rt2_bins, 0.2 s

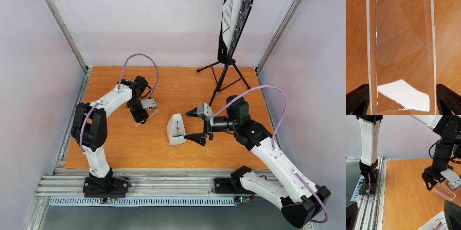R 160 -60 315, 9 96 -27, 99 -10 -2, 92. L 327 163 92, 1 -7 -100, -87 -48 2, 70. Camera -172 6 942, 51 -1 -86, 0 -100 1

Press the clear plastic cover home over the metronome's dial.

0 128 128 128 128 128 128 1 131 112 137 101 116 133 68
